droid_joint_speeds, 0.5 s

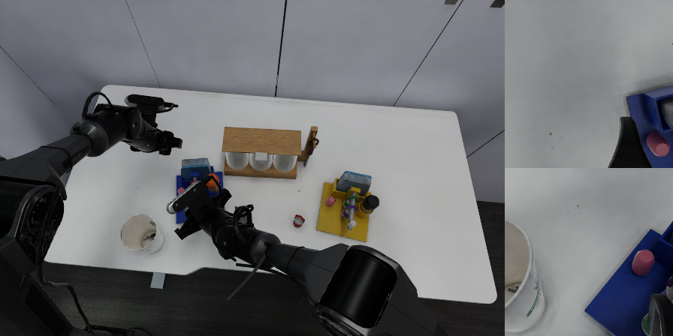R joints 62 138 -85 48 -12 -40, 310 191 143, 48 59 -65, 76 -65 -3, 12. L joints -2 113 -72 1 33 -1, 438 285 182, 31 -1 -95, -4 -100 0, 39. Camera 83 24 858, 42 4 -91, 9 -100 0

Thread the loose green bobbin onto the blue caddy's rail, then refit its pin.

[-0.01, 0.00, 0.00, -0.04, 0.00, 0.03, 0.95, 0.00, 0.00, 0.00, 0.00, 0.00, 0.00, 0.61]
